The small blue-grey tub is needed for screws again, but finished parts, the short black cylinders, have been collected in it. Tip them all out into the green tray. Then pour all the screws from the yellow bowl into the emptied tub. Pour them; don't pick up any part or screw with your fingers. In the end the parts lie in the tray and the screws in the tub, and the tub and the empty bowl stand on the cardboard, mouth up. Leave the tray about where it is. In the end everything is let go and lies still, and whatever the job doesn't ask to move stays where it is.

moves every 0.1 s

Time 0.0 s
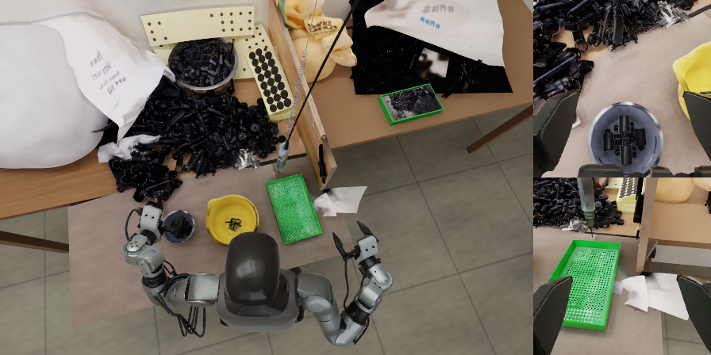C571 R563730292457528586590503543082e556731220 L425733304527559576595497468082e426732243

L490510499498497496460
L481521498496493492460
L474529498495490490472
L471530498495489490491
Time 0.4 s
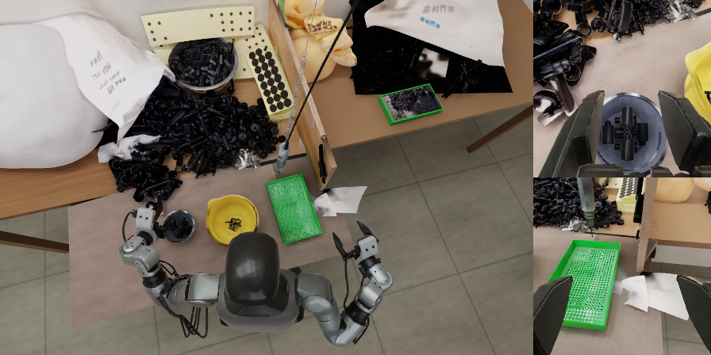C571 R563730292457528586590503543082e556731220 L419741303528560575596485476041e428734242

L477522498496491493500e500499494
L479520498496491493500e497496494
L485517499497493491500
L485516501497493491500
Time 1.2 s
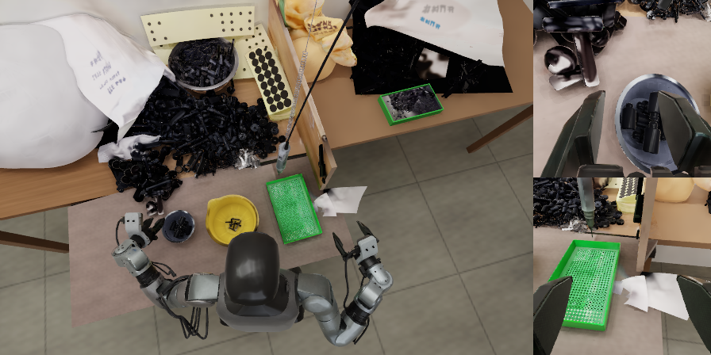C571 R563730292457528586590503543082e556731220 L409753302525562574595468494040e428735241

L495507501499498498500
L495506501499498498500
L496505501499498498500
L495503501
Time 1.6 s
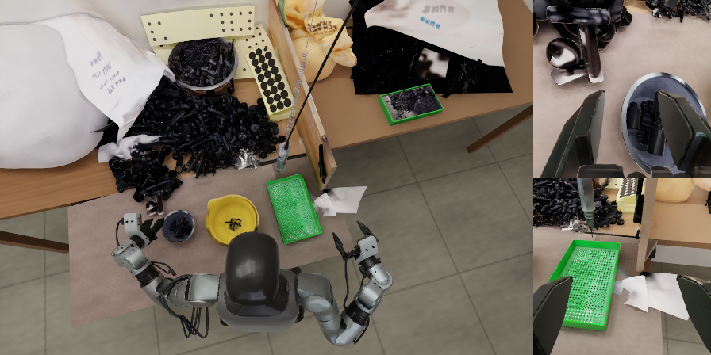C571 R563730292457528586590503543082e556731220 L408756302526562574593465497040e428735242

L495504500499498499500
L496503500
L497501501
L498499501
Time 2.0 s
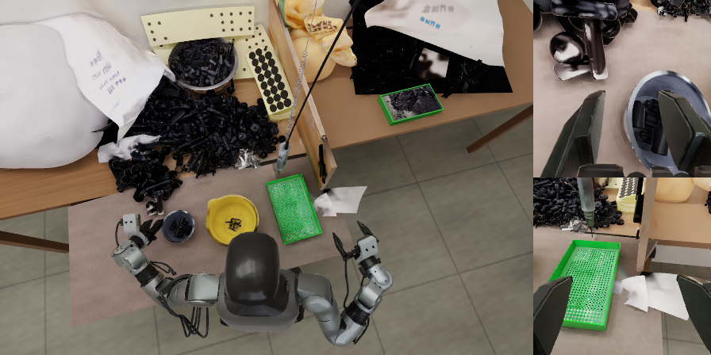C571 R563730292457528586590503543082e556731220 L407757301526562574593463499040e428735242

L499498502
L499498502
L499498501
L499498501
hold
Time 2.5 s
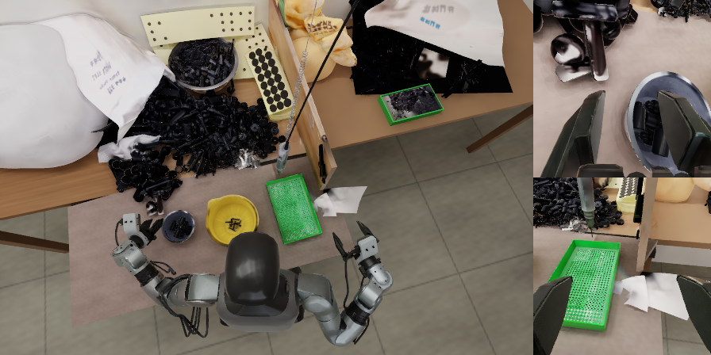C571 R563730292457528586590503543082e556731220 L406757302525562574593464499040e429735242

hold
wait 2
L504511503
L508522506
L511529506
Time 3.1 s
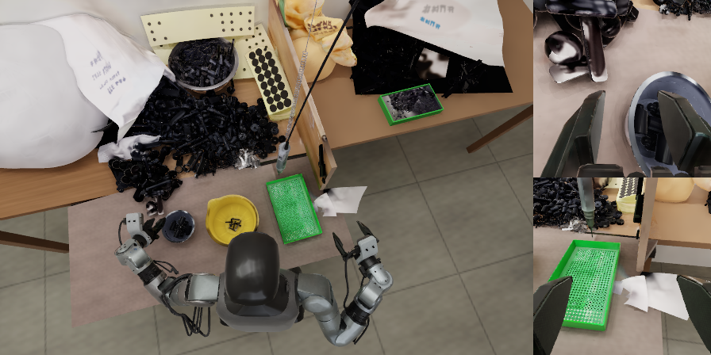C571 R563730292457528586590503543082e556731220 L408761303525562574593464499040e430737243

L511529504
L508523502
L506517501
L504510501
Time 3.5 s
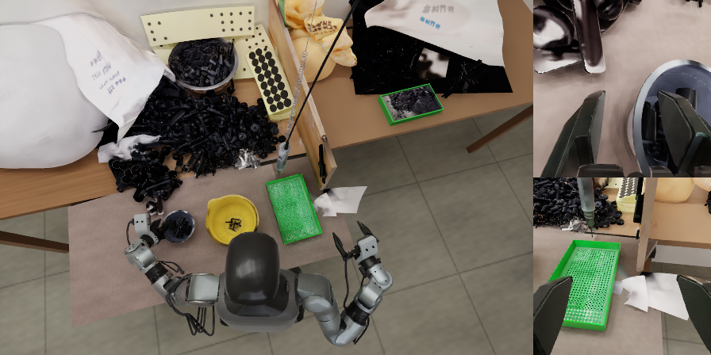C571 R563730292457528586590503543082e556731220 L410768304525562574594465499040e434740243

L503505501
L502502500500500499460
L502502499500500499460
L502502500500500499474
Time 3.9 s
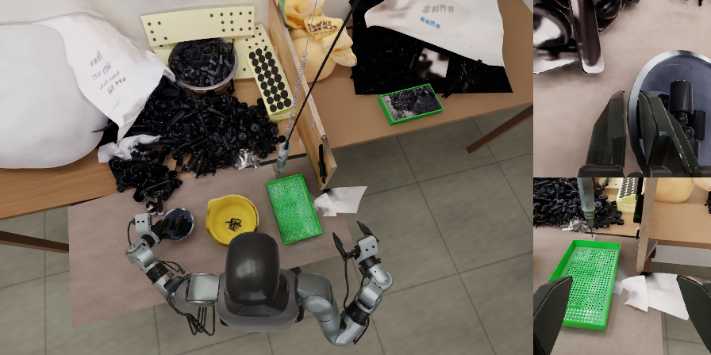C571 R563730292457528586590503543082e556731220 L411769304525562574594465498010e434740243

L502502499499500499490
L501502499499500499490
L502502499499500499490
L501488499
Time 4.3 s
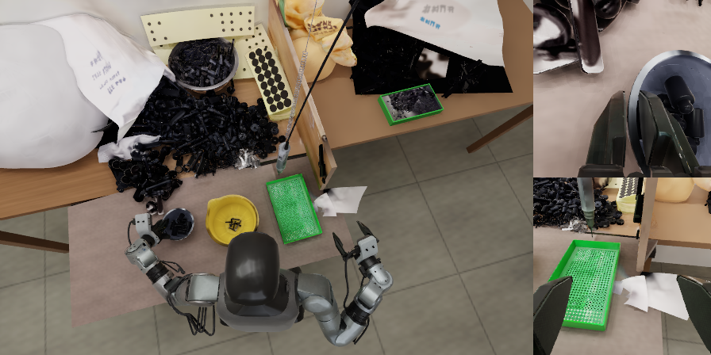C571 R563730292457528586590503543082e556731220 L411769304525563574593464499010e434740243

L501474499
L500455500
L501442502
L502459501
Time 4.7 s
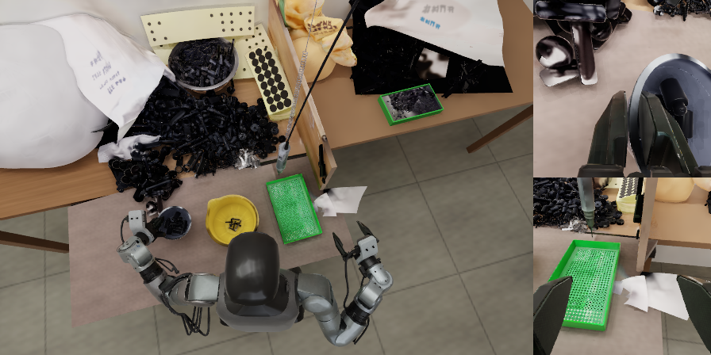C571 R563730292457528586590503543082e556731220 L410755304524564573594465500009e429736244

L503480501
L501494501
L500494502
L500494502
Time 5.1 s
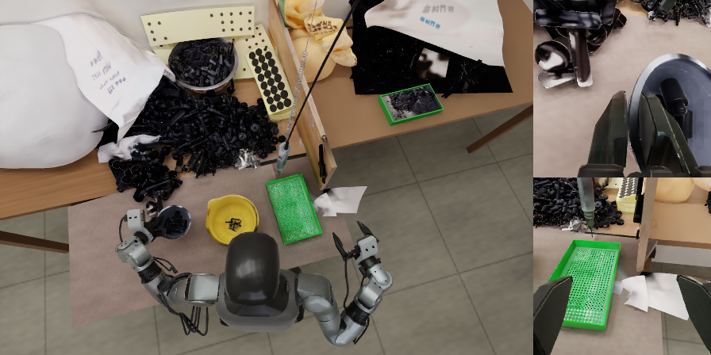C571 R563730292457528586590503543082e556731220 L411753304525564573593464500009e428735244

L499494502
L499496501
L500498501
hold
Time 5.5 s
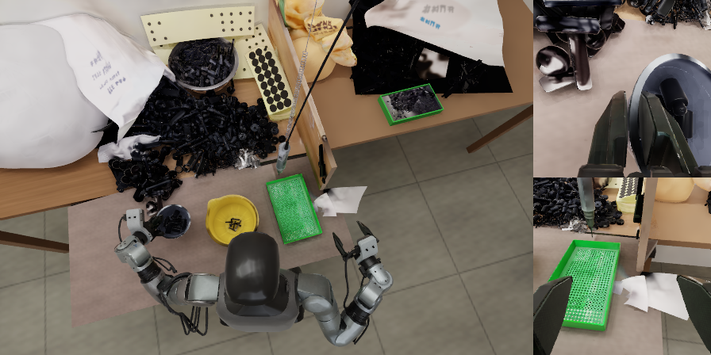C571 R563730292457528586590503543082e556731220 L411752304525563574593464499009e428734244

hold
hold
L504493503501507503492
L509486507501515506492
L515483509502520508492
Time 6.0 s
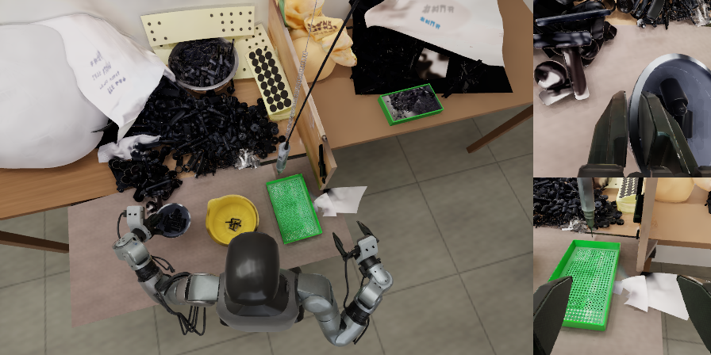C571 R563730292457528586590503543082e556731220 L412748306529563572595469488009e426732245

L520485509503520508492
L524483510505520508492
L527480511507520509492
L531479511509520508492
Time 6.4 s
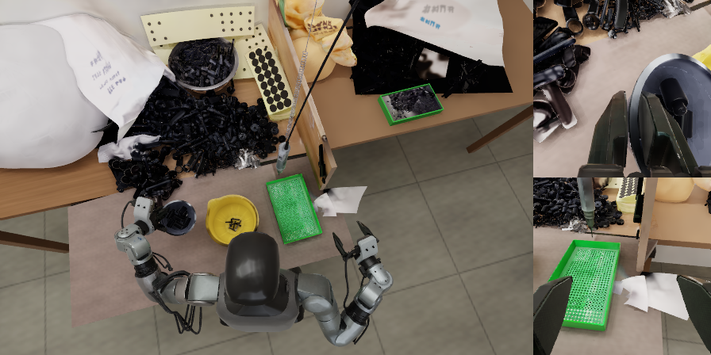C571 R563730292457528586590503543082e556731220 L420741310539562568591481464009e424729246

L534480511510519507492e496493503
L536481511511518506492e497495503
L538482510511517505492
L528488507508512503492
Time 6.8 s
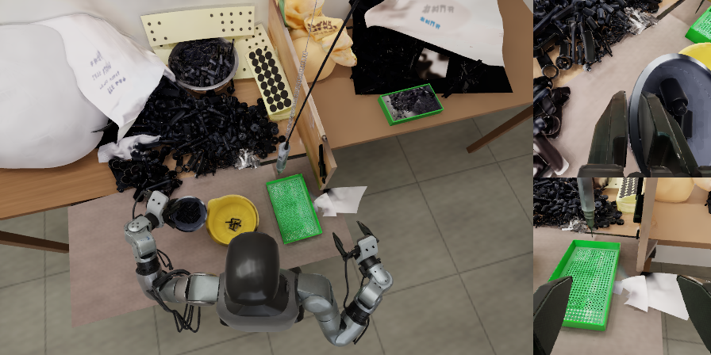C571 R563730292457528586590503543082e556731220 L431735313548557566584493446009e423728248

L528491507509511503492
L532492508510512503492
L530492507509510502492
L531494507509510502492
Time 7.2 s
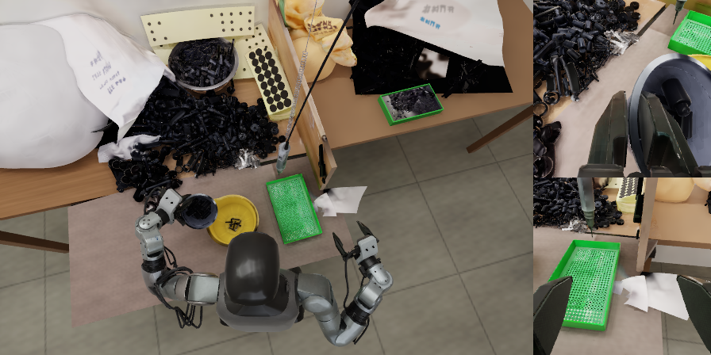C571 R563730292457528586590503543082e556731220 L443731316557551565574503433009e425730251

L535495508510510502492
L535495508510510502492
L536496507510510502492
L538497507509510502492
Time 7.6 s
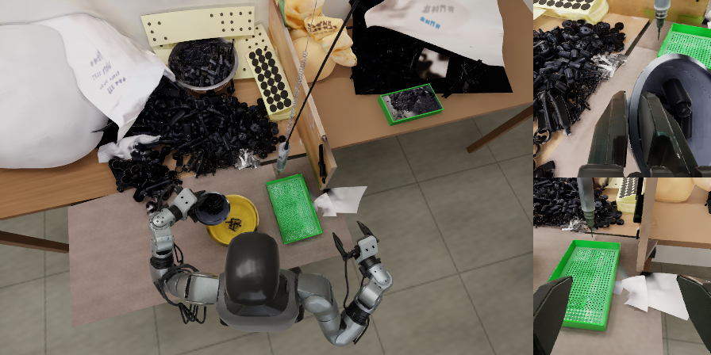C571 R563730292457528586590503543082e556731220 L455729319564544563565514425009e427733254

L541496508510510502492
L541496508510509503492
L541498508510508503492
L542498508509508503492
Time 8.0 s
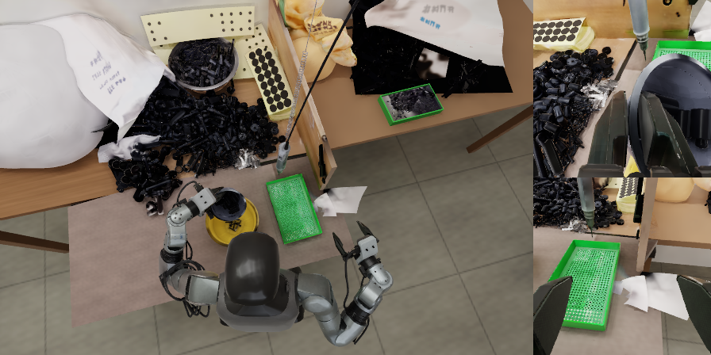C571 R563730292457528586590503543082e556731220 L470727322570538560555525420009e431735260

L528499506506505502492
L528500506506505503492
L532500507507505504492
L541497508509507504492
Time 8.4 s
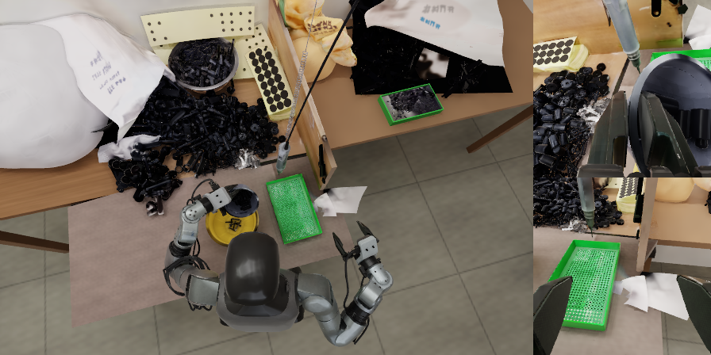C571 R563730292457528586590503543082e556731220 L481726324573536558548533419009e434736265

L527500505505504503492
L528502504505504504492
L532503506507504506492
L541503507509506507492
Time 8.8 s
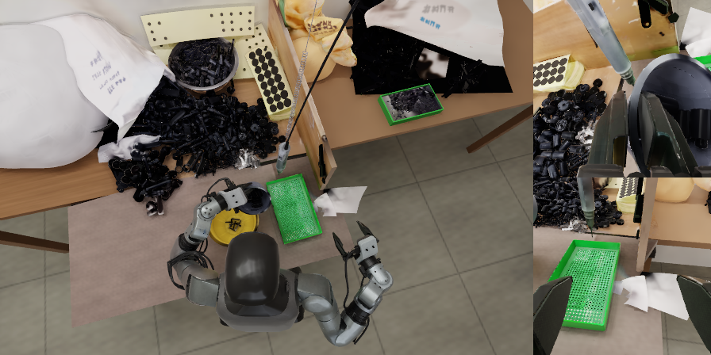C571 R563730292457528586590503543082e556731220 L492726325575536556541542419009e438735271

L527504505505503505492
L527507504506503505492
L531509505507504506492
L539510506510505508492
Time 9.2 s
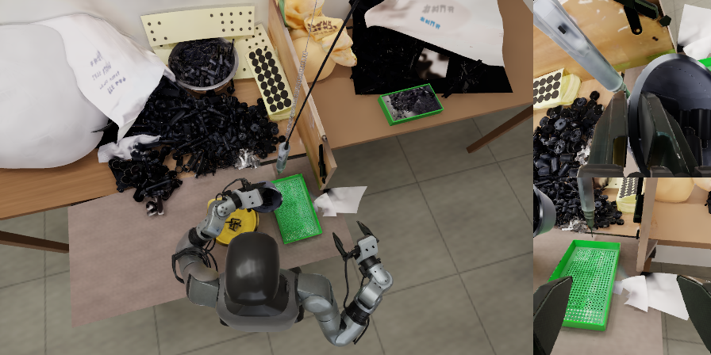C571 R563730292457528586590503543082e556731220 L503729327575537554533550420009e442735276

L541513505511505510492
L541515504511505511492
L539514504511506510492
L538514503512506511492
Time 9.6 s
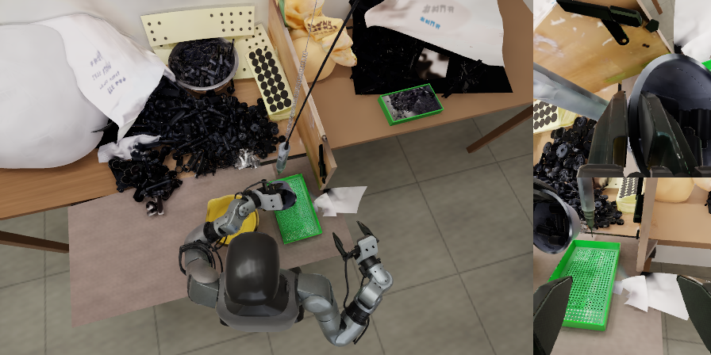C571 R563730292457528586590503543082e556731220 L515733328575540553522560423009e448734281

L538515501514506511492
L531511500513505509492
L531511499515505510492
L534509497518506511492
